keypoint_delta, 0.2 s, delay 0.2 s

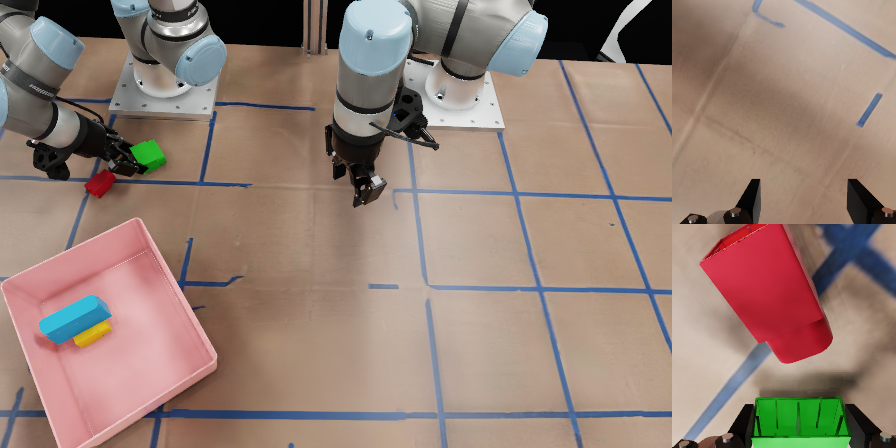R -392 802 607, 42 86 29, -57 0 82, 63. L 65 610 418, 0 100 0, 52 0 -86, 60. Camera 825, 6 87 49, 100 -7 0

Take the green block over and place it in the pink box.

R519412461479499525529499463 L425504480500499467483499520
